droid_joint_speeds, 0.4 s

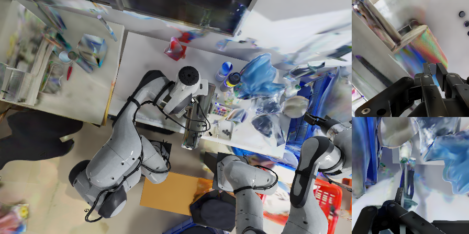R joints -10 -52 -26 -149 -7 126 -30, 341 -473 374, 49 0 -87, 0 100 1, 88. L joints -43 -40 19 -142 12 103 4, 335 134 317, 0 1 -100, 61 79 1, 14. Camera 145 144 1326, 8 1 -100, 18 -98 0

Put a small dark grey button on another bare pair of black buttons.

[0.00, 0.00, 0.00, 0.00, 0.00, 0.00, 0.00, 0.00, 0.28, 0.18, 0.35, -0.28, 0.19, 0.49, -0.12, 1.00]
